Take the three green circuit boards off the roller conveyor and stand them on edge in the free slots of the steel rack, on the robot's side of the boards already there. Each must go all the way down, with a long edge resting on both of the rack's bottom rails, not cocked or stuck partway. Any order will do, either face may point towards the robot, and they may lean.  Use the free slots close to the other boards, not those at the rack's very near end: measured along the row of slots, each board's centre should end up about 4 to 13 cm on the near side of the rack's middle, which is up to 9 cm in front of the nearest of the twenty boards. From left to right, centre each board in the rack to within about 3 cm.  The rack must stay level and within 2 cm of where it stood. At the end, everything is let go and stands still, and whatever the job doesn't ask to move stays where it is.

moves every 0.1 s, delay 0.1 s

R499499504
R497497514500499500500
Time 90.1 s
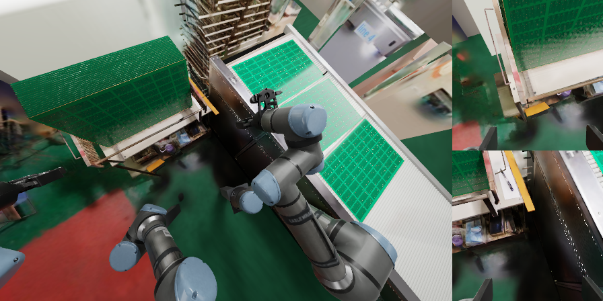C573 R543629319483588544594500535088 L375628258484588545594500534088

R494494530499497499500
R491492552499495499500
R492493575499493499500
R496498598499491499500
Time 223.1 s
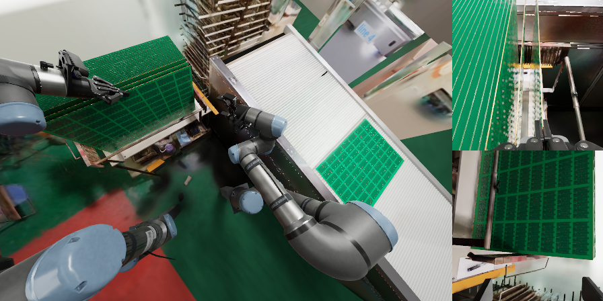C573 R512641344428545553468411532088 L414635343558570541561496421003

L500500500500500500509
L500500499500500500509
L500500499500500500509
hold
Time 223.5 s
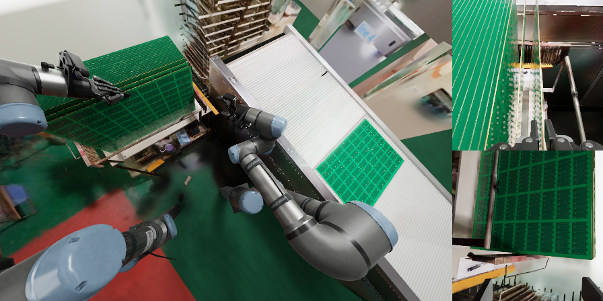C573 R512641344428545553468411532088 L415636343558570541561496421014

hold
hold
hold
hold
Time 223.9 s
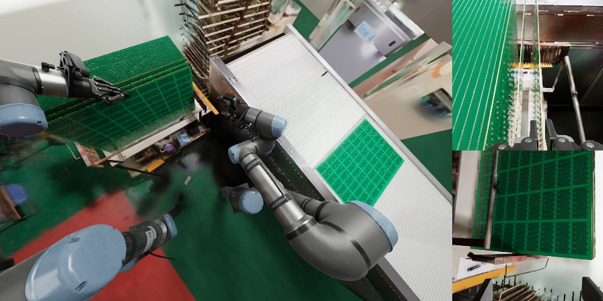C573 R512641344428545553468411532088 L415635342558570541561496421012

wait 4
L499498501
L500496501
L500490501
L500484501
L500480501
L500477500
L498477499
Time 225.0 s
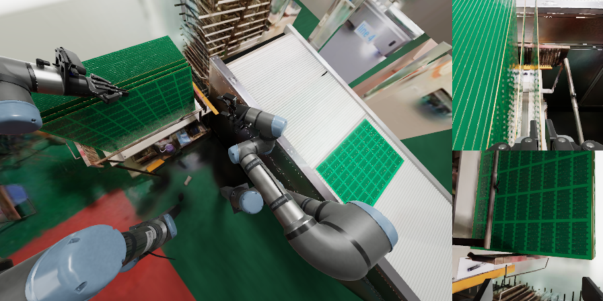C573 R512641344428545553468411532088 L414632343558570541561496421012

L496476497
L494476496
L492476495
L492476495
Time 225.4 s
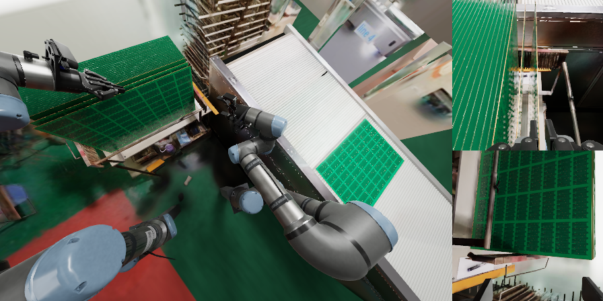C573 R512641344428545553468411532088 L413626342558570541561496421012

L492477495
L494482496
L496487497
L498492498
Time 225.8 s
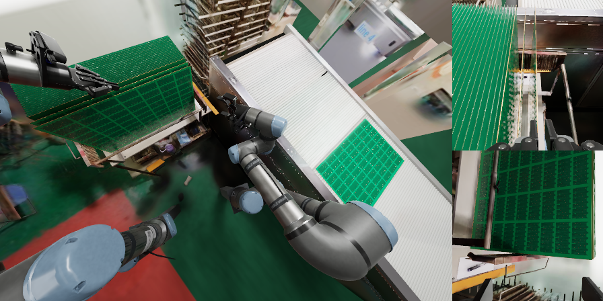C573 R512641344428545553468411532088 L412622341558570541561496421012

L499495499
L499497500
hold
hold
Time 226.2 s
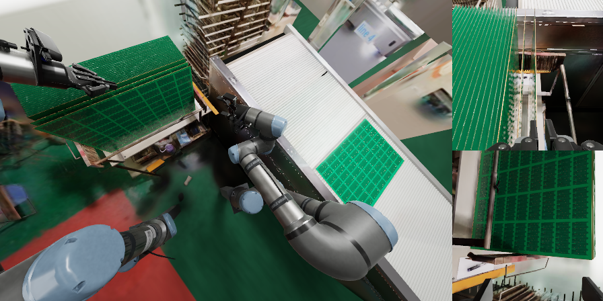C573 R512641344428545553468411532088 L411620340558570541561496421012

hold
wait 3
R502501502
R511502509499503499500
R526504519497506497500
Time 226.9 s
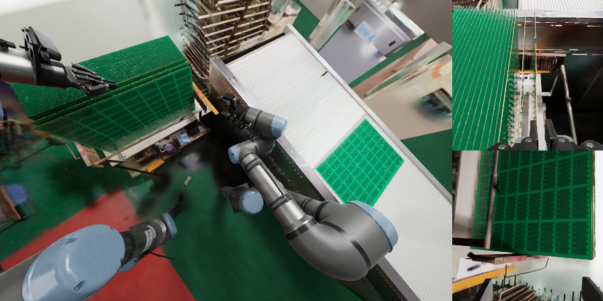C573 R512641344428545554469411532088 L411620341558570541561496420012

R545507531495510495500
R567510542492515494500
R590513550489519492500
R614516554486523492500
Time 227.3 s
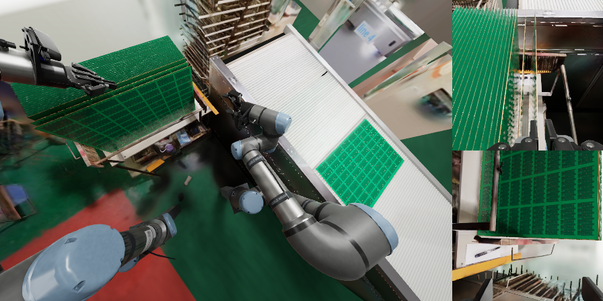C573 R524643352435550558468414539088 L411620341558570541561496421012

R595513542488519494500
R614514539486521494500
R633516532483524494500
R610513523486519496500
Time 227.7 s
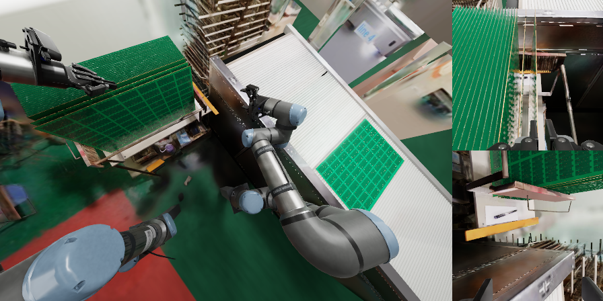C573 R550646363449560562472421554088 L411620341558570541561496421012

R634515516484523496500
R601511508488517498500
R629513499485521498500
R655515484481525500500
